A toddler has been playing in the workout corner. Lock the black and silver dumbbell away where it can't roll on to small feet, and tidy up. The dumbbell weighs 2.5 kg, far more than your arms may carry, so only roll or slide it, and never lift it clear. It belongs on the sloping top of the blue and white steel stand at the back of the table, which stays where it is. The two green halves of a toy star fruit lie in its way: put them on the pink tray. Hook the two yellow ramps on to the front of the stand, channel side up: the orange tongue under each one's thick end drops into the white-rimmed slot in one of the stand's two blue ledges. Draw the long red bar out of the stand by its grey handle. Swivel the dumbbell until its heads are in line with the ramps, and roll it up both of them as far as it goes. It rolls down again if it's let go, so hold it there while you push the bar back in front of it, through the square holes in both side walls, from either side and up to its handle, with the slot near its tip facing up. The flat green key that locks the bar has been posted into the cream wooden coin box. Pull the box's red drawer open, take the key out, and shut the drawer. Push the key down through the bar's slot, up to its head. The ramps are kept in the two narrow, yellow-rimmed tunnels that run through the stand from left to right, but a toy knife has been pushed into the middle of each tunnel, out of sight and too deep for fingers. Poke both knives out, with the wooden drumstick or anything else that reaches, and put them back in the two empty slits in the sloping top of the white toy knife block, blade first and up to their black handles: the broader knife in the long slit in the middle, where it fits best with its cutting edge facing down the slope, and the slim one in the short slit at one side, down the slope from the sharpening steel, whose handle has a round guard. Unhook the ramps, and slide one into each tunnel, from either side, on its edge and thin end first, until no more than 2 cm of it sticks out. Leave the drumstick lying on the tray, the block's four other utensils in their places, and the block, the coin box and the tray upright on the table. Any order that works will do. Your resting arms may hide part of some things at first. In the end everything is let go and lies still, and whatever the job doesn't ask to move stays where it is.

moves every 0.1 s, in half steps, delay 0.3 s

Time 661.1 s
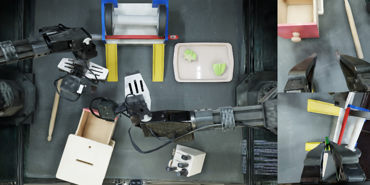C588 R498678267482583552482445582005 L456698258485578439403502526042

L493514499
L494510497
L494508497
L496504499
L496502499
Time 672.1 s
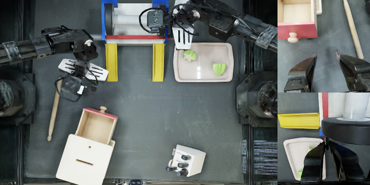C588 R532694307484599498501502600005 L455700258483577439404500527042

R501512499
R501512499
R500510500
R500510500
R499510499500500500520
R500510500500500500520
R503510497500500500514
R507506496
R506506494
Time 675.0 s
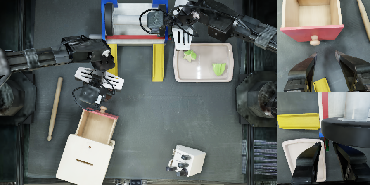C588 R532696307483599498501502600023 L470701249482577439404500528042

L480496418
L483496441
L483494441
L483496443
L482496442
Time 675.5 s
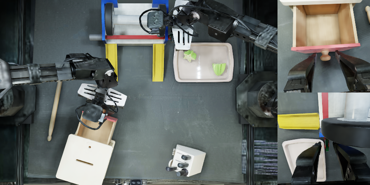C588 R532696307483599498501502600023 L469702236482578439404500528042

L489496458
L490496467
L492496472499498501500
L493496470
L493496473
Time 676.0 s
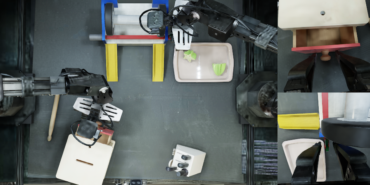C588 R532696307483599498501502600023 L466702226482578439404500528042

L493496476
L496496479
L493498479
L493496479
L494496483
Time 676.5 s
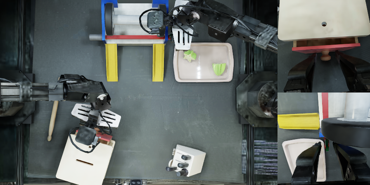C588 R532696307483599498501502600023 L465702222482577439404500528042

L497496489
L497498494
L499498496
L497498494
L499496496
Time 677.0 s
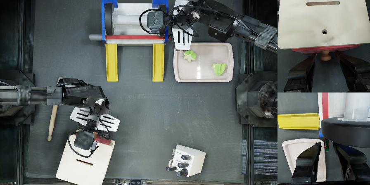C588 R532696307483599498501502600023 L464702219482577439404500528042

L500496497
hold
hold
hold
L499500496
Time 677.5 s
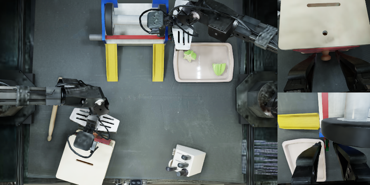C588 R532696307483599498501502600023 L464701219482577439404500527042

L497500492
L496500487
L497500486
L496502490
L496502490
L500500500
L500500500
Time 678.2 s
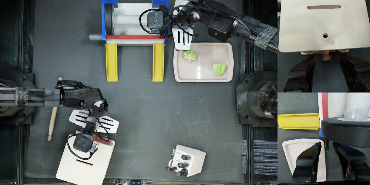C588 R532696307483599498501502600023 L463701217483577439404500527042

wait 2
R500466500
R500436500
R496422487503486500534
R494428475504476499534
R492454466504470499522
R489474463504468501505
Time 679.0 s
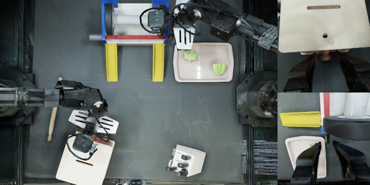C588 R533689306485599497499503600036 L463701217483577439404500527042

R492486466504470501500
R494490477503480500500
R496498476503478497500
R494500472503472497500
R496502470503472497500
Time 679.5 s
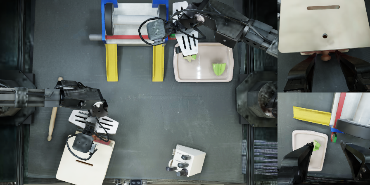C588 R532683299486599497479500598058 L463701217482577439404500527042

R493504470503468497500
R492508472503462497500
R490512473503458497500
R489516477504458496500
R489522480504458496500
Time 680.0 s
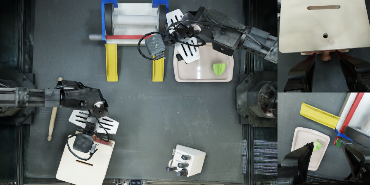C588 R530684294488599496457498590058 L463701217482577439404500527042

R487526482503456494500
R486528483503458494500
R484526484503458494500
R483524486504458496500
R482522487504458496500
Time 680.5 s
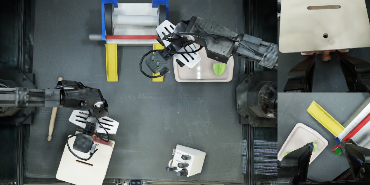C588 R528687290491600496430497571058 L463701217482577439404500527042

R483514492503472497500
R484512493501474499500
R484514493501472499500
R486514492503472497500
R486512492504474499500
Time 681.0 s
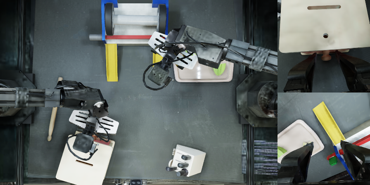C588 R526691287495600496413498550058 L463701217483577439404500527042

R486512492503476497500
R484512493501476499500
R486510494501480499500
R487508493501482499500
R489510494501482499500
